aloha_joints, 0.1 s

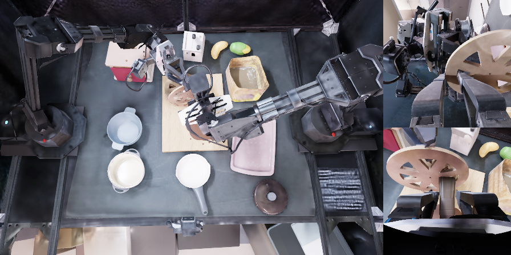R joints 14 13 8 -49 76 101, 48 -40 154, 71 16 -69, 30 -95 9, 24. L joints 38 30 7 -87 94 -144, 83 1 202, -85 -52 1, -1 0 -100, 16. Camera -282 -15 874, 32 0 -95, -2 -100 -1
[0.667, 0.516, 0.128, -1.519, 1.642, -2.509, 0.27, 0.240, 0.227, 0.145, -0.855, 1.331, 1.759, 0.41]

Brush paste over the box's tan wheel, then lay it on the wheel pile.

[0.665, 0.518, 0.127, -1.520, 1.641, -2.505, 0.00, 0.242, 0.277, 0.142, -0.862, 1.333, 1.763, 0.00]
